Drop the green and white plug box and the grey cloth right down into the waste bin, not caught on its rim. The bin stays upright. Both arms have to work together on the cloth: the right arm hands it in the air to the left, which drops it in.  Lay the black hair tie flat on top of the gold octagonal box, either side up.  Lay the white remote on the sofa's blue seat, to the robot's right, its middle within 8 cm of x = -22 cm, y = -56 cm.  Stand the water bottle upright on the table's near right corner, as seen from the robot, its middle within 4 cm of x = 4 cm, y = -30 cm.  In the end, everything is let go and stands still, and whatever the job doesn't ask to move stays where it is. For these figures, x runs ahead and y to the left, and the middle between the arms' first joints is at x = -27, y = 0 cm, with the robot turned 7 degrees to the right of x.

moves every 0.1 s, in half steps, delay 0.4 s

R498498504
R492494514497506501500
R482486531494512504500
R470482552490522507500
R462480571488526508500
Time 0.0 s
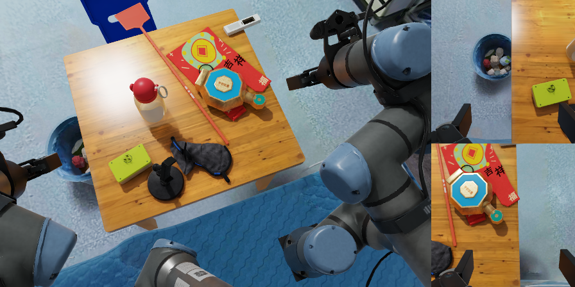C570 R552659349485589544594499534087 L404657294481588545593501537088

R454482589486532507500
R446488605483538508500
R441498623481544509500
R438512639480548511500
R439528652480550511500
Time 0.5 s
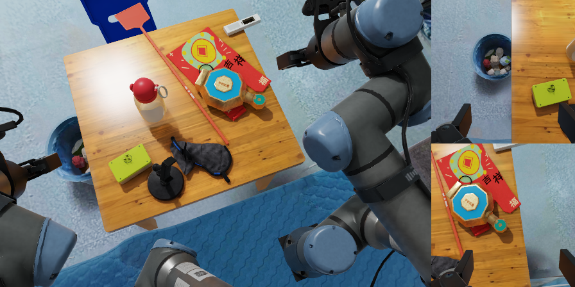C570 R546655359488591540598504521087 L404657294481588545593501537088

R441548662479552508500
R445570668479554508500
R450592670479556508500
R459610670479556508500
R468626665480556506500
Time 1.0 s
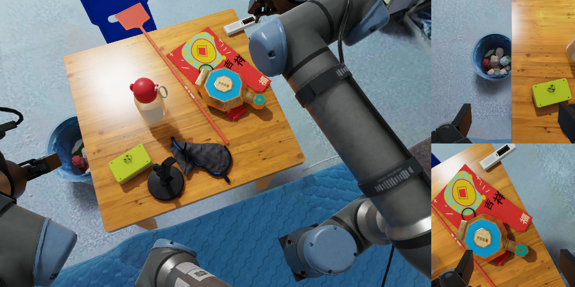C570 R531658393494596528597512481087 L404657294481588545593501537088

R479640655480556504500
R488650639481554503500
R497654625482550501500
R502650608484544502500
R508644591487540501500
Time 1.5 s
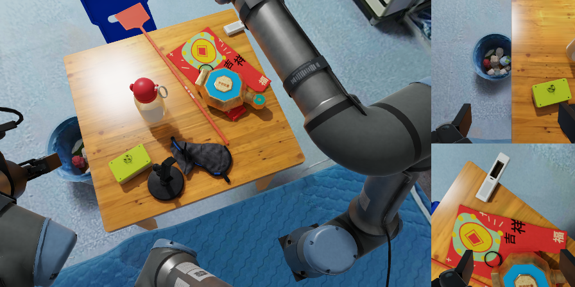C570 R523679427497599516581511443087 L404657294481588545593501537088

R511628573488536501500
R512610556491530500500
R512582538494522499500
R507554523496512500500
R502524510
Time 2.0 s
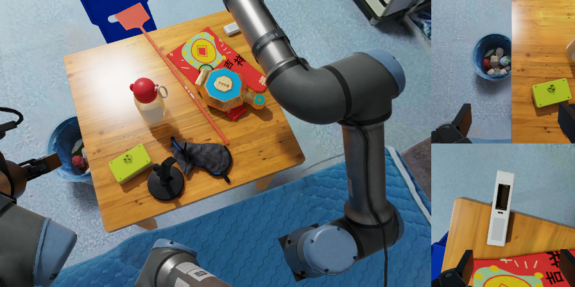C570 R522712452500600504556503417087 L404657294481588545593501537088

R501508503
hold
hold
hold
R498514499500500500472
